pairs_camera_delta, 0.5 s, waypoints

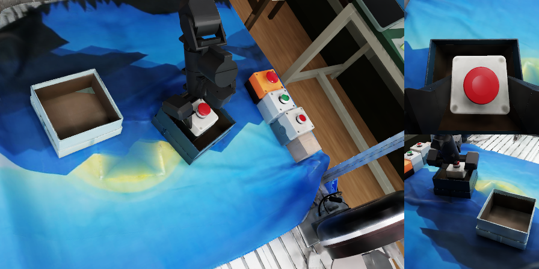R -5 -45 836, 3 74 68, -66 52 -54, 67. Camera 759, 35 -44 -83

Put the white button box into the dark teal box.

position x=-8 y=+9 z=+17 rotation rx=-0.1 ry=+0.3 rz=-0.1 grip=-41
